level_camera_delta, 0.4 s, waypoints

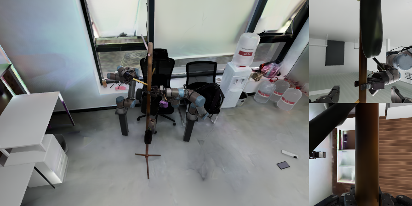R -45 954 1172, -100 -2 8, -8 0 -100, 36. L -170 1020 1360, 59 3 -80, 80 1 59, 88. Camera 2319, 2 69 73, 100 -2 0

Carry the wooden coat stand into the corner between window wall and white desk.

R454494586499517501464 L503496505498499499500
